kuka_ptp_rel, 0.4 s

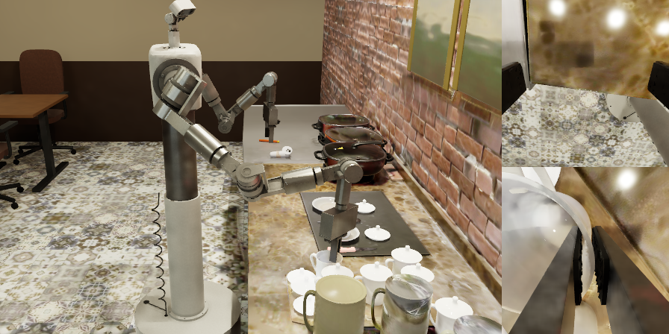R joints 145 -47 -118 -56 43 107 -138, 481 -647 83, -9 -8 -99, 75 65 -12, 7. L joints -118 -89 106 -107 -12 135 -22, 472 415 187, -3 0 -100, 0 -100 0, 94. Torso joints 371. Base. Head -25 49. Camera -23 -2005 922, 15 93 -34, 99 -16 0

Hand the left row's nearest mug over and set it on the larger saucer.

R: PTP_REL {A1 1.79, A2 -0.23, A3 1.16, A4 -4.31, A5 -0.22, A6 5.91, A7 5.17}
R: GRIP(0.0)
SET_base({forward 0.0, left 0.0, turn_left -0.08})
